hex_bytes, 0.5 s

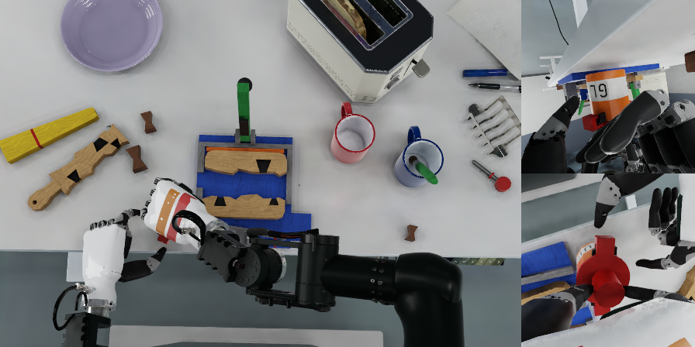R -154 1165 192, -22 97 6, -93 -23 28, 26, tips -50 107 195, -57 155 213, -54 106 159, -75 108 152, -95 111 146. L -194 1215 170, 79 37 49, -46 -16 87, 64, tips 33 95 188, 36 189 197, 42 129 142, 58 138 132, 77 145 123. Camera 1260, 0 97 22, 100 0 0

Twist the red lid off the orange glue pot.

81180C88C800800800FFF8008008008008008008008008008008008008008008008038007FD7F87FF7F6515800800800800800800800800800800800800800800800
